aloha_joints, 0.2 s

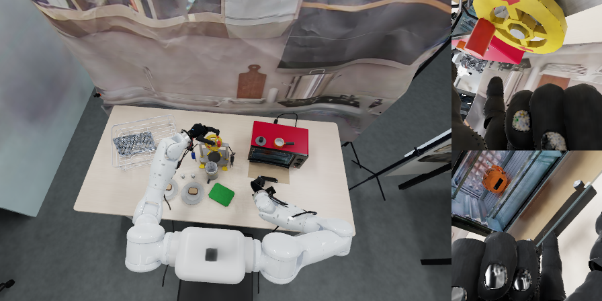R joints -48 -26 -3 -116 -124 -16 38, 406 -264 86, 42 -75 -51, -73 -61 30, 50, tips -22 -122 197, -13 -192 195, -4 -127 90, 6 -125 86, 10 -127 69. L joints 61 -71 -75 -87 35 -17 -35, 549 50 291, -21 -79 -57, 97 -26 0, 39, tips -33 134 191, -26 178 185, -11 134 94, -1 132 79, 10 126 67. Camera -47 -36 1305, 46 2 -89, 7 -100 1
[1.057, -1.243, -1.311, -1.513, 0.613, -0.301, -0.603, 0.43, -0.033, 0.134, 0.191, -0.026, 0.178, 0.185, -0.011, 0.134, 0.094, -0.001, 0.132, 0.079, 0.010, 0.126, 0.067, -0.833, -0.451, -0.050, -2.027, -2.165, -0.272, 0.671, 0.57, -0.022, -0.122, 0.197, -0.013, -0.192, 0.195, -0.004, -0.127, 0.090, 0.006, -0.125, 0.086, 0.010, -0.127, 0.069]

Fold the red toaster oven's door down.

[1.057, -1.243, -1.311, -1.513, 0.613, -0.301, -0.603, 0.45, -0.033, 0.134, 0.191, -0.026, 0.178, 0.185, -0.011, 0.134, 0.094, -0.001, 0.132, 0.079, 0.010, 0.126, 0.067, -0.843, -0.483, -0.064, -1.990, -2.181, -0.294, 0.677, 0.56, -0.022, -0.122, 0.197, -0.013, -0.192, 0.195, -0.004, -0.127, 0.090, 0.006, -0.125, 0.086, 0.010, -0.126, 0.069]
